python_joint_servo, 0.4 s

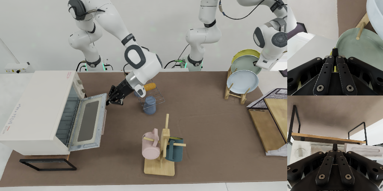R joints 41 18 -4 -98 -50 92 -57, 570 -221 222, 28 -76 -58, 94 34 0, 0. L joints -5 -21 28 -137 44 103 8, 281 752 206, -39 43 -81, -6 -89 -44, 2. Camera 1051 -58 916, -61 3 -80, 4 100 1
right.servo_j([0.723, 0.321, -0.065, -1.707, -0.881, 1.601, -0.996])
right.gripper.move(0.000)
left.servo_j([-0.095, -0.365, 0.484, -2.386, 0.763, 1.791, 0.133])
left.gripper.move(0.002)

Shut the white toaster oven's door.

right.servo_j([0.697, 0.226, -0.079, -1.722, -0.902, 1.567, -1.082])
left.servo_j([-0.084, -0.386, 0.507, -2.426, 0.768, 1.846, 0.118])
left.gripper.move(0.000)
